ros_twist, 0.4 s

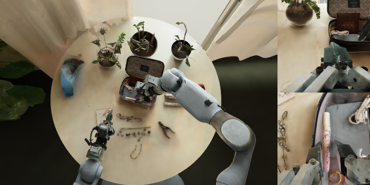R 502 120 35, -20 51 -84, 98 4 -21, 22. L 416 225 98, 95 -12 -27, -13 -99 -1, 0. Camera 269 71 1353, 20 3 -98, 15 -99 0

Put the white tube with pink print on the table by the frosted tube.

right_twist: {linear: {x: 0.000, y: 0.000, z: -0.008}, angular: {x: 0.00, y: 0.00, z: 0.00}}
right_gripper: {position: 0.023}
left_twist: {linear: {x: 0.000, y: 0.000, z: 0.000}, angular: {x: 0.00, y: 0.00, z: 0.00}}
left_gripper: {position: 0.000}
